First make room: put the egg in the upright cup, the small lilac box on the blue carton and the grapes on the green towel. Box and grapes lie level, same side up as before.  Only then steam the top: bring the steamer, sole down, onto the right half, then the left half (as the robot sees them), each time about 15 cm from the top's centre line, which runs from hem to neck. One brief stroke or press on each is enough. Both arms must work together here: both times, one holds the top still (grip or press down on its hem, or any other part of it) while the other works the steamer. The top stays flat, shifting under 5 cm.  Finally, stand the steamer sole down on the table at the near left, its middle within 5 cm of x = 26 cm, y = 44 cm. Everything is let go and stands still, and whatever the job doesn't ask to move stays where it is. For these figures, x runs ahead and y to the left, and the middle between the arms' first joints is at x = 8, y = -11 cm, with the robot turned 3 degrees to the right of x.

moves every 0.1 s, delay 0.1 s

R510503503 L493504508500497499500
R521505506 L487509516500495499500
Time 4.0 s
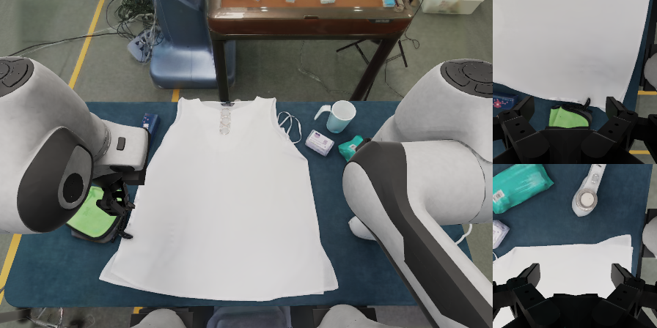C567 R562640292501600495503495400085e567551177 L440634292499600500502500400085e442551174

R533509509 L479514525501491498500
R543512512 L474519532501489497500
R547515513 L471521535500487497500
R548516514 L471522537500487497500
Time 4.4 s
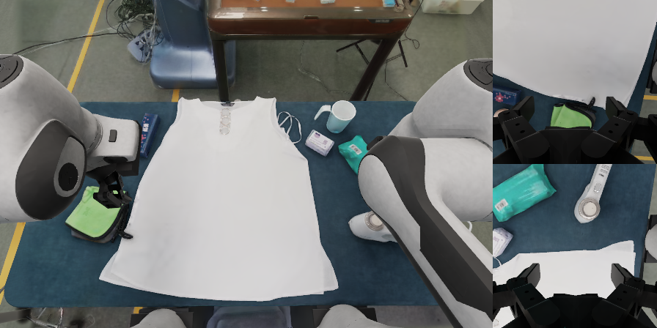C567 R571642294500600496502496400085e567550179 L434638298501600502510502401085e442548180

R547516515 L471521538500487497500
R547515516 L472521539500487497500
R547514516 L473521538500487497500
R547514516 L473521538501486496500
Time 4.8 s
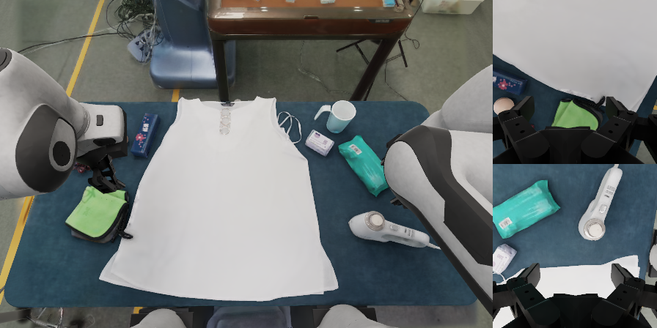C567 R584646297500600497502497400085e567547185 L425644308503600503521502402085e441545192

R548514516 L474521539501486496500
R548515516 L473521539501486496500
R548515516 L473521539501486496500
R549515516 L473521539501486496500
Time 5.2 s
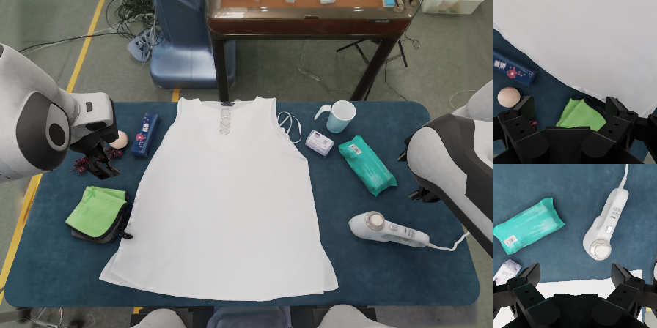C567 R596649301500600497502497400085e568545193 L417649317505600504533503406085e439543205

R549515516 L473521539501486496500
R549516516498498498500 L472521539501487496500
R549516516498498498500 L472522539501487496500
R549516516498498498500 L472522539501487496500
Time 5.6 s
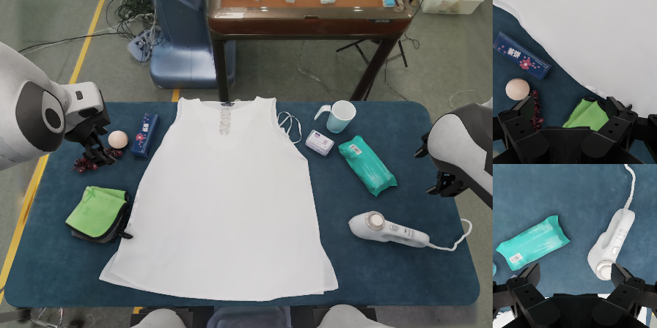C567 R609652305500600497502497400085e570544202 L409654327508599506545502411085e436544218

R547515515498498499500 L472522540501486496500
R545514514 L471522540501486497500
R532511511 L471522540501486497500
R520509508 L471523540501486497500
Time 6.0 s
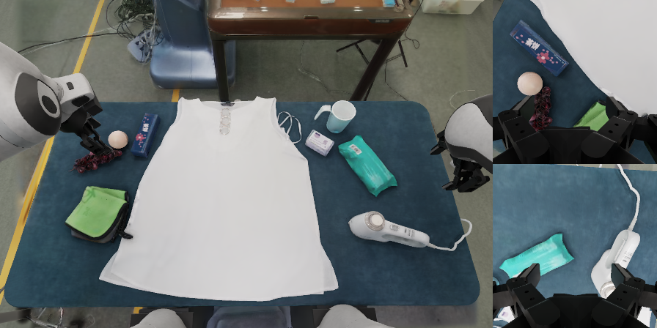C567 R621655308501600496503496400085e573543210 L400660336510599509555502417085e433546230

R509506506 L471523540501487497500
R504504505 L471524539501488497500
R503503504 L479518530501491497500
R502503504 L482519527501492498500
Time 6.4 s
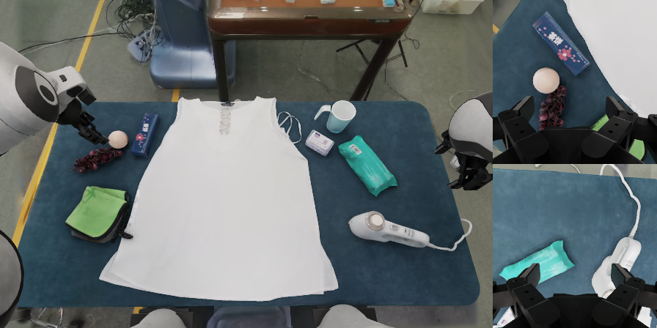C567 R623656309501600495503495400085e573543214 L392666346512599510564500424085e430551242

R502503503 L485519523501494498500
R501503502 L486518521501494499500
R501502501 L488516518501495499500
L489515515501496499500
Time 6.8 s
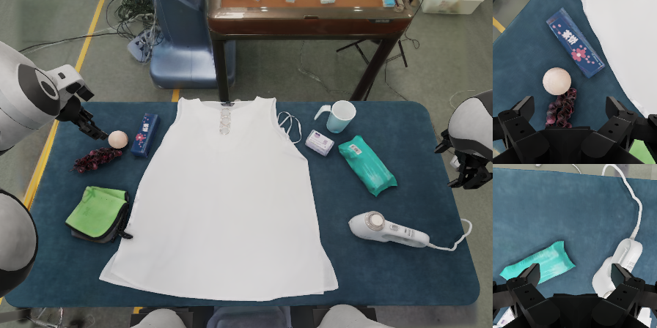C567 R623657310501600495504495400085e574543215 L389670350512599511567500426085e428554247

L491513513
L493512512
L494511511
L494511510
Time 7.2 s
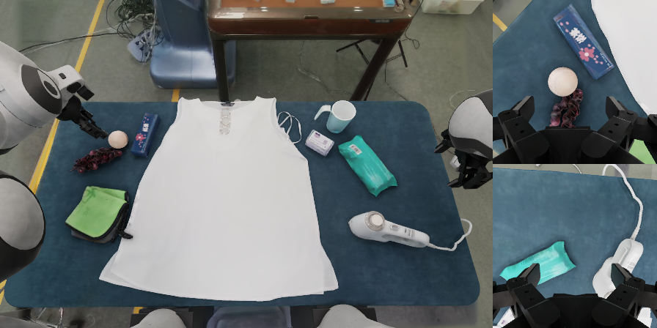C567 R623657310501600495504495400085e574543215 L387673353512599511568500427085e427556251

L494511510
L494511509
L496508508
L497506506
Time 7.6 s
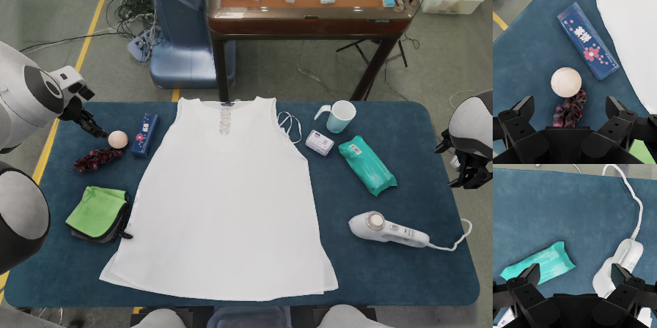C567 R623657310501600495504495400085e574543215 L385676354512599511569499428085e427558253

L498504505
L499503505
L499502504
L499503504
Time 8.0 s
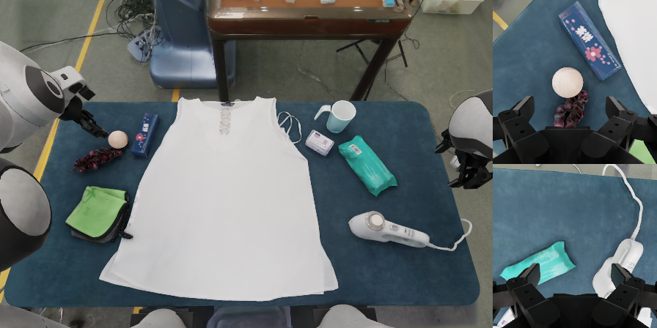C567 R623657310501600495504495400085e574543215 L385676354512599511569500428085e426558254

L499503503
L499503502
L500501501
hold
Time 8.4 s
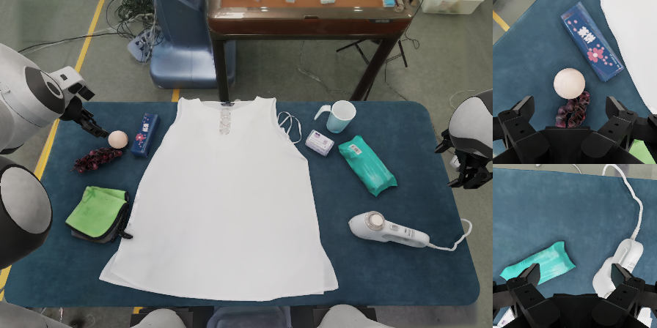C567 R623657310501600495504495400085e574543215 L385677355512599512569500428085e426558254

hold
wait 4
L500507500500495500500
L500515501500491500500
L501527502499486500500
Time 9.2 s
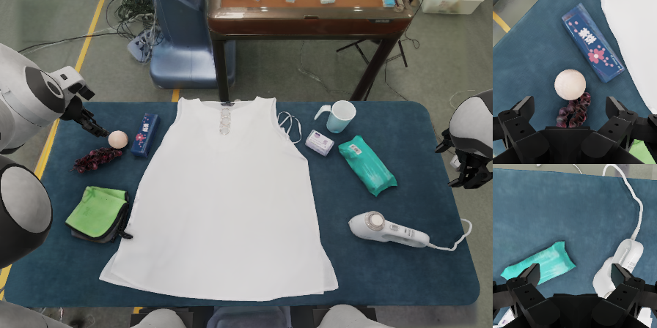C567 R623656310501600495504495400085e574543215 L385678356512598513572500430085e426560256

L502537502499483500500
L504542503499486500500
L506543503499491501500
L507541503499494501500
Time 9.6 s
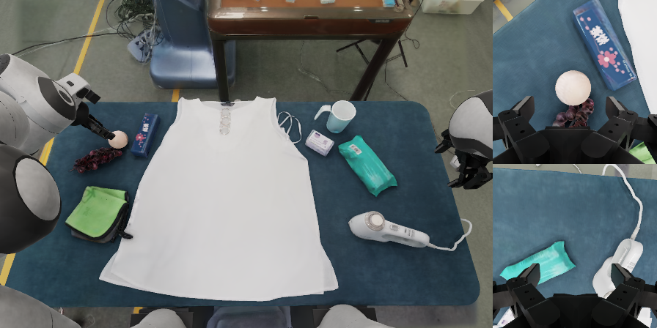C567 R623657310501600495504495400085e574543215 L385688357511598514579500438085e425563259

L507539504499496501500
L506536505499497501500
L505535506
L503527506
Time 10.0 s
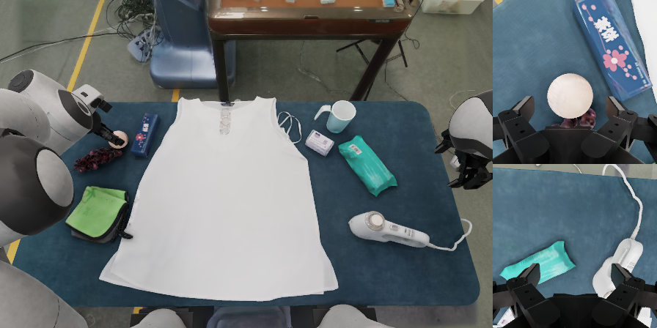C567 R623656310501600495504495400085e574543215 L386699357511598514580500440085e424567264

L502521506
L501512506
L500505505
L500501504
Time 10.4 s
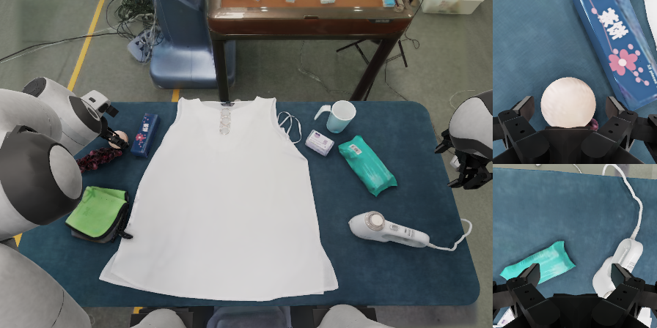C567 R623656310501600495504495400085e574543215 L387704358510599513580500440085e424570267

L500500503
L500500502500499500460
L501501502500499500460
L501501501500499500460
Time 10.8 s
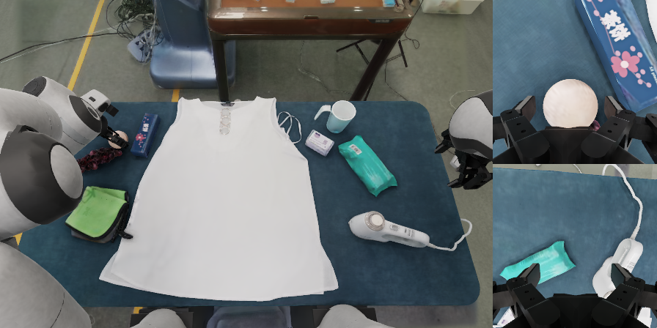C567 R623656310501600495504495400085e574543215 L387704359510598514580500440072e424571267

L501502501500499500460
L501501500500499500460
L501501500500499500460
L501501500500500500460
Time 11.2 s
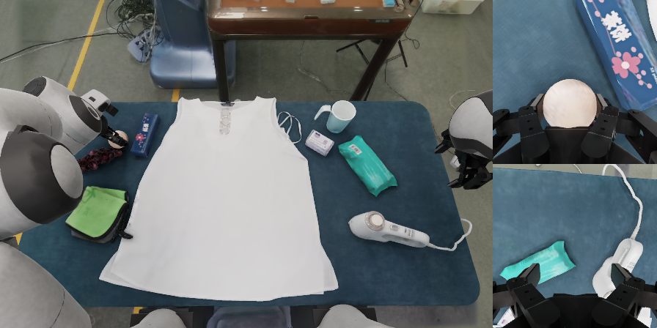C567 R623656310501600495504495400085e574543215 L387704359510598514581500441057e424571268

L501501500500500500460
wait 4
L500489500
L500478499
L500464499
L499451496
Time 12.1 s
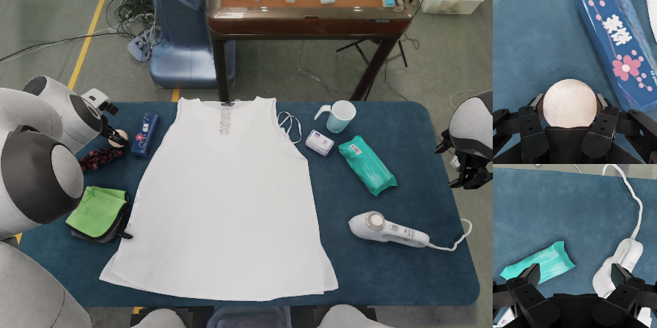C567 R623656310501600495504495400085e574543215 L387702361510598515581501441057e424570267

L499442493
L498438489
L498453487497501500490
L498469485497501500490
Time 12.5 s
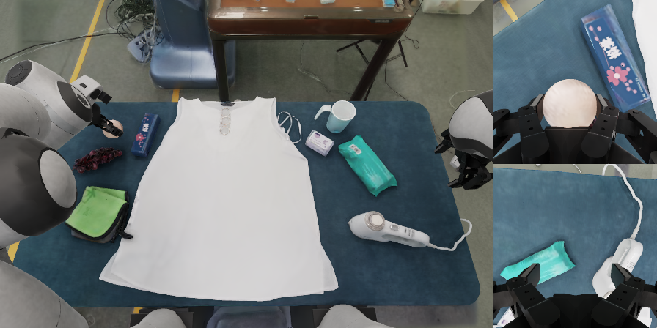C567 R623656310501600495504495400085e574543215 L387688363511598517581502442057e425566263

L499484485496501501490
L499493484496501501490
L499495484496501501490
L499495485496501501490
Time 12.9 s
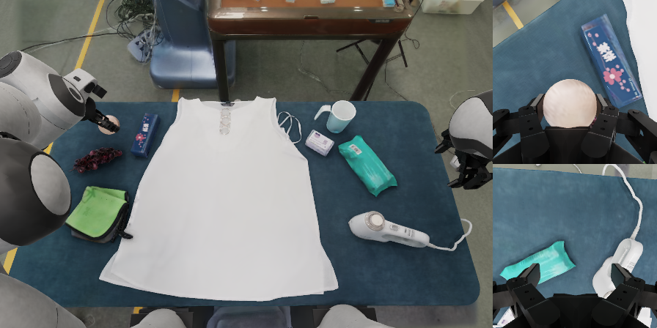C567 R623656310501600495504495400085e574543215 L387686362511598517581501441057e426563260

L498494487497501501490
L499493490
L501494494
L501496497
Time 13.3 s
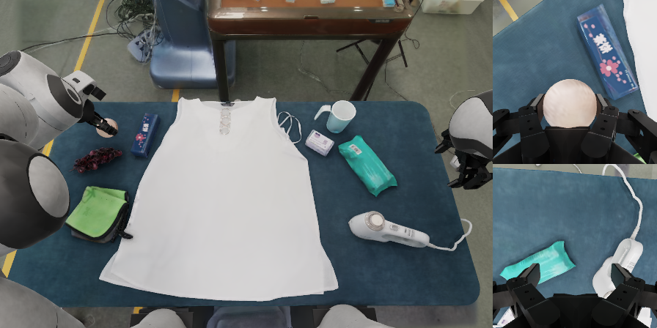C567 R623656310501600495504495400085e574543215 L386685359510599514581500441057e426562259

L501499499
hold
L500502501
L499502502
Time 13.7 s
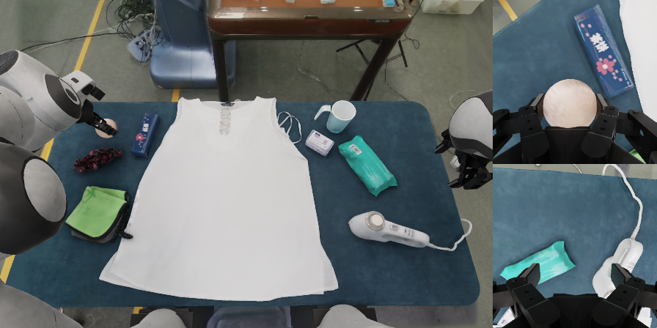C567 R623656310501600495504495400085e574543215 L387684358510599514581500441057e427561258

L499501502
L499501503
L499501503
L499501503
L499501503
L499501503
L499501503
L499501503
L499501503
L499501503
L499501502
L499502502
L499502501
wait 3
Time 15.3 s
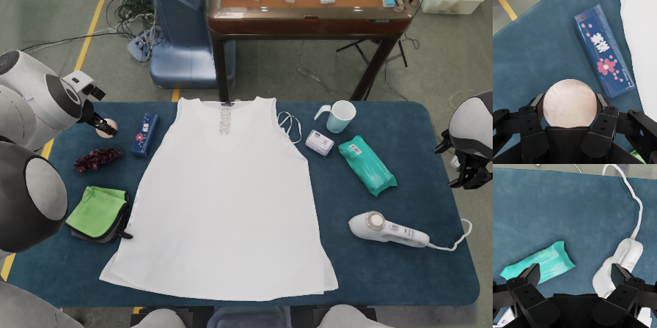C567 R623656310501600495504495400085e573543215 L387684359510599514580500441057e427562259

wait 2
R496493507 L511498500
R492486514 L522497500
R488478522 L537496500501500499490
R486471528 L547495498
R484468532 L552494494
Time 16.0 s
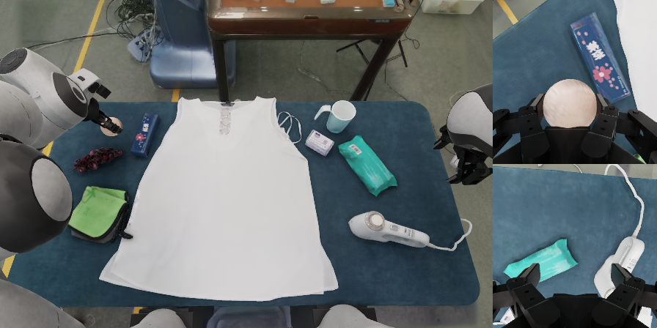C567 R621652313502600495505495400085e573543215 L393685361510599514581500441057e429562259

R482467533 L553492490502501499490
R482468534 L552490488
R483470534 L551489486
R484473533 L551488485502500499490
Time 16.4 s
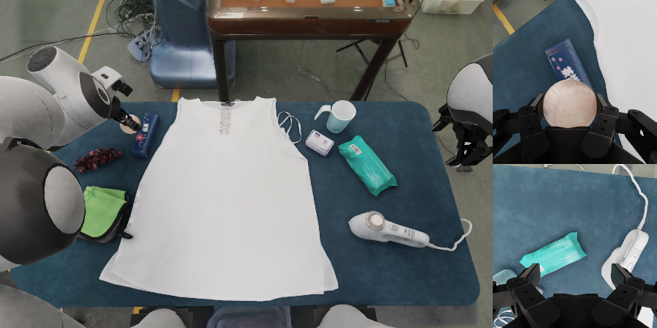C567 R615642321502600496505496400085e572543217 L409684362511598515580500440057e433560258

R486476532 L550489486
R490485525 L550489486502501498490
R494492517 L549490486
R497498511 L549490486
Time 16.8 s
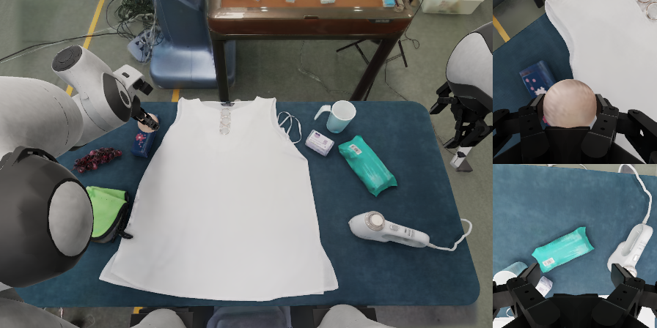C567 R612637327502600496505496400085e572544219 L424682362513598516580500440057e438558255

R498500507 L549490486
R498500506 L549490487
R498499506 L549490487502500499490
R498498506 L548490487
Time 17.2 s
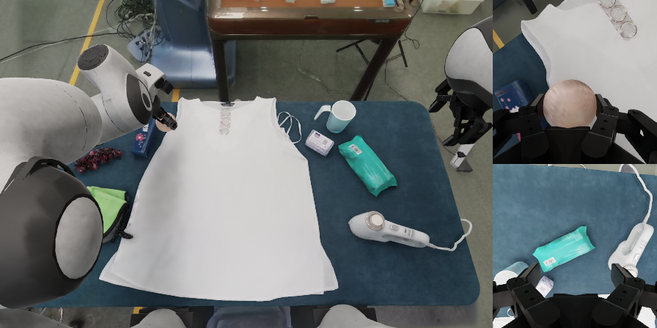C567 R612637328501600495504495400085e572544221 L441681362514598517579500439057e442556253

R499499504 L547491487
R500500503 L546491487502501499490
L546491488
L546491488
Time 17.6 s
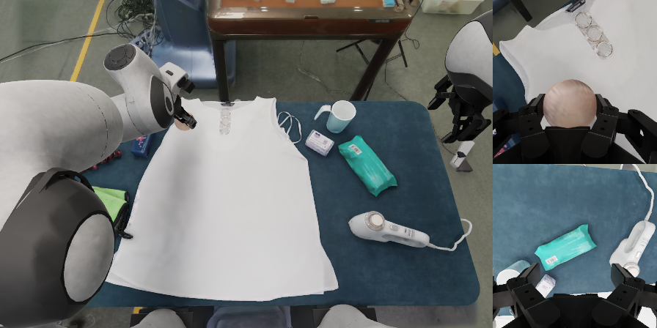C567 R612637330501600495504495400085e572544222 L454680362515597518579500439057e445556252

L546491488
L546491488501500499490
L546490489
L545490490502500499490
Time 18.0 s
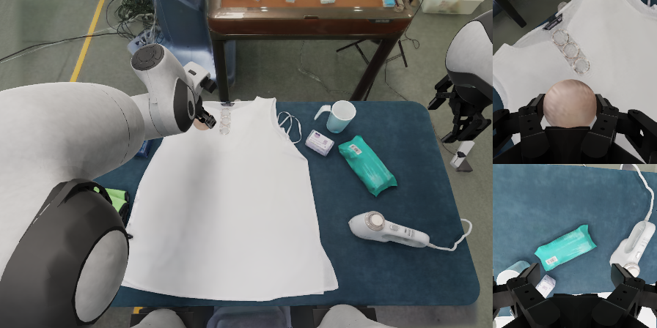C567 R612637330501600495504495400085e572544222 L469679362516597519579499439057e449556251

L545490492
L545490493
L546491494502501499490
L546491496
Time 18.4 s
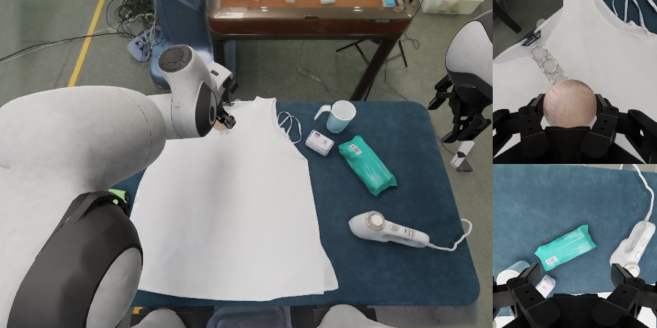C567 R612637330501600495504495400085e572544222 L483677360516597520579500438057e453556250

L546492497
L546494498
L546495499501500499490
L547497500
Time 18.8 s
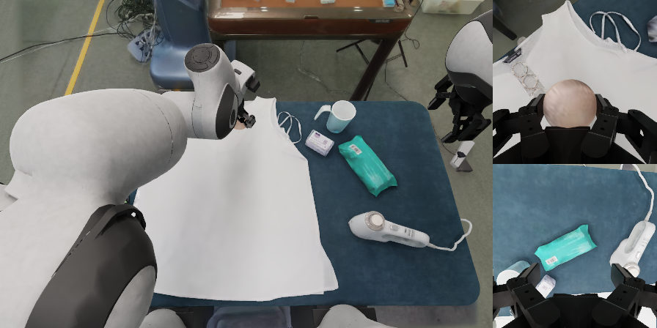C567 R612637330501600495504495400085e572544222 L498674360517596522578500438057e456556250

L547498501501501499490
L547498501
L547498501
L548498501501500500490
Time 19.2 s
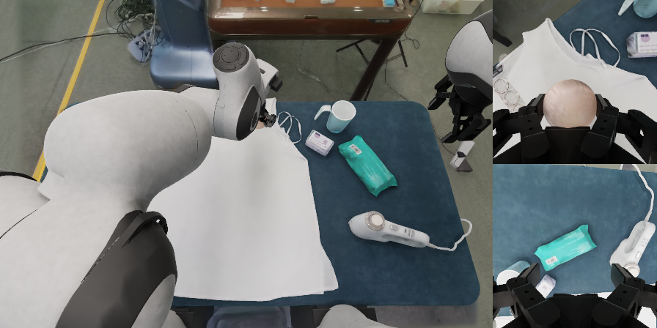C567 R612637330501600495504495400085e572544222 L512673360518596523578500437057e461558251

L548498501
L547498501501500499490
L546498502
L545498502
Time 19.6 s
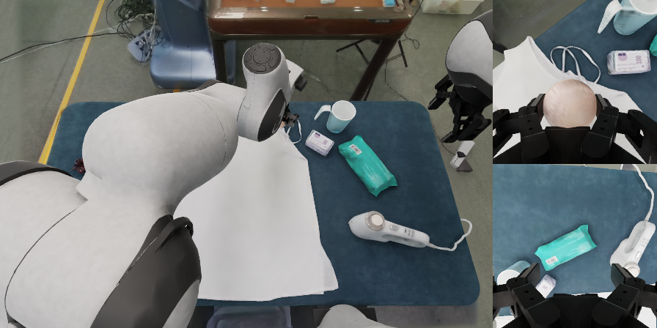C567 R612636330501600495504495400085e572544222 L527672360520595525578500437057e466560252

L546498502500501500490
L546498502
L546498501
L546498502
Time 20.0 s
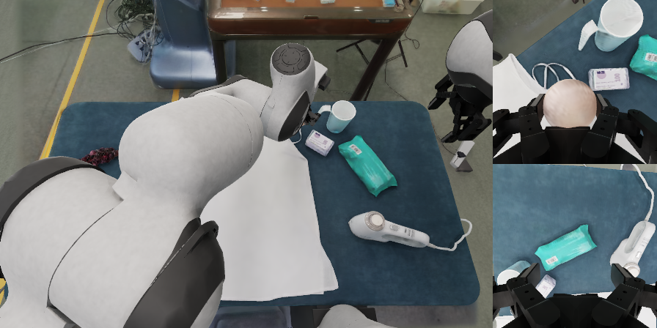C567 R612636329501600495504495400085e572544222 L544670360522594526577500436057e472564254

L545498502500500501490
L531499503
L527500504
L522500504
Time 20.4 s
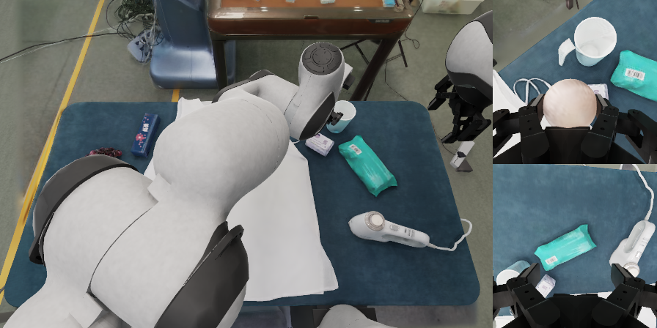C567 R612637329501600495504495400085e572544222 L556670360523594526577499436057e477568255

L520499504
L518499503
L515500502
L512500502499500501490
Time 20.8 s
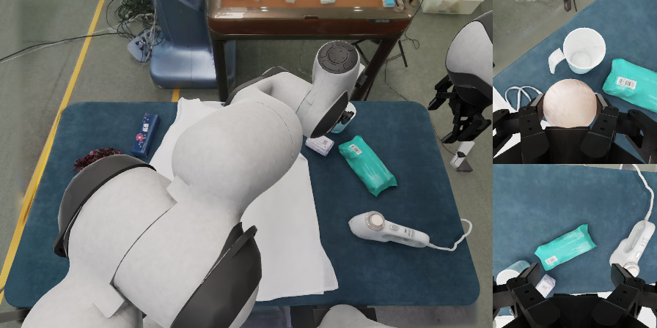C567 R612637329501600495504495400085e572544222 L561669360523594526577499436057e479570256

L509500502
L508500502
L508500501
L508500500
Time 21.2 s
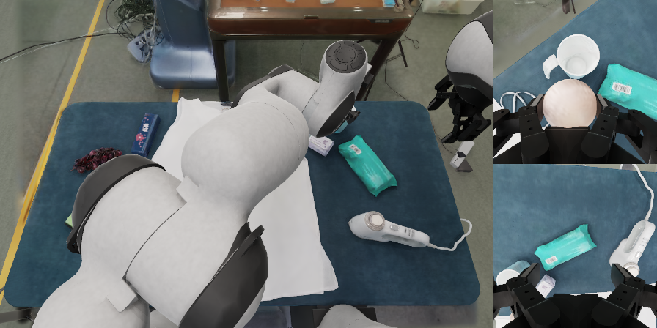C567 R612637329501600495504495400085e572544222 L565669361523594527577499436057e481572256

L508500499
L504500499
hold
hold
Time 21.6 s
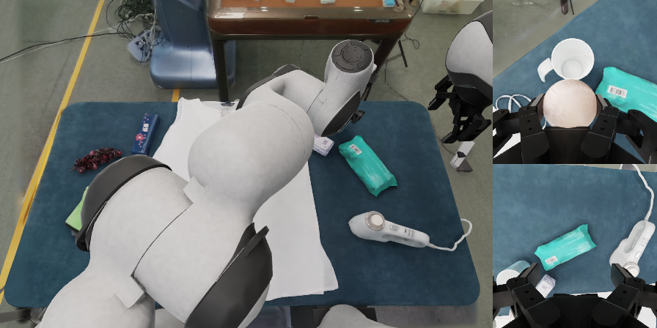C567 R612637329501600495504495400085e572544222 L567669361524593527577499436057e482573257

L497500500
L497500500
L498500500
hold
